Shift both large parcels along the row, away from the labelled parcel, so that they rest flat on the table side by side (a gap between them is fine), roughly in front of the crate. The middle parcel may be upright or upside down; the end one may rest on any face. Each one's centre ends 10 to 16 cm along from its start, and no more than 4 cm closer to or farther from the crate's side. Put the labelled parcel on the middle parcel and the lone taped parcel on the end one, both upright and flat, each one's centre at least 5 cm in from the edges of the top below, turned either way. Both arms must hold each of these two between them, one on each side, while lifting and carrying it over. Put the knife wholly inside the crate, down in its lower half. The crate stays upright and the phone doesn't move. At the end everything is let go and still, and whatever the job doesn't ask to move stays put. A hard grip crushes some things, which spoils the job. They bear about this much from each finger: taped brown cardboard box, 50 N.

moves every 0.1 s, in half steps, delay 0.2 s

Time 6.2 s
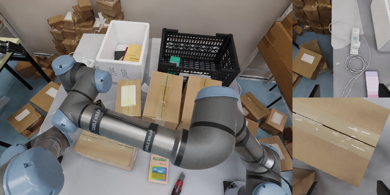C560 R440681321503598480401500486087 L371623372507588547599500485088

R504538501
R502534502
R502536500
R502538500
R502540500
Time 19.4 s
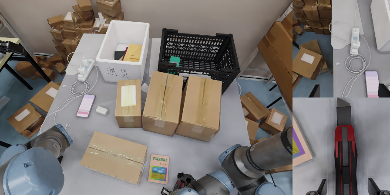C560 R535725239500600500585500448065 L371623372507588547599500485088

R500502500500500500460
hold
R500500500500500500460
R500500500500500500464
R500500500500500500464
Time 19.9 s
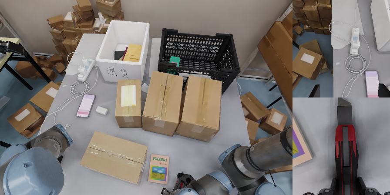C560 R535726239500600500585500448036 L371623372507588547599500485088

R500500500500500500464
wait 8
R496494501
R487476505
R474450511
R457414518
R448376528
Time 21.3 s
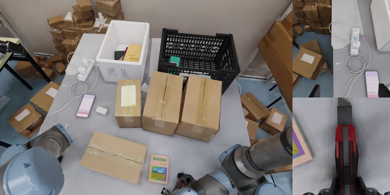C560 R534725239501600500585500448036 L371623372507588547599500485088

R448342540
R455312553
R471290564
R491278573
R512278575
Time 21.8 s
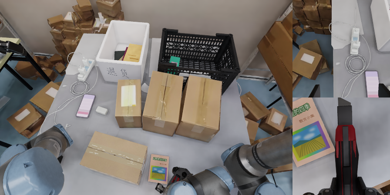C560 R528707244501600500585500448036 L371623372507588547599500485088

R528294572
R538322562
R535366548
R526410532
R516448519
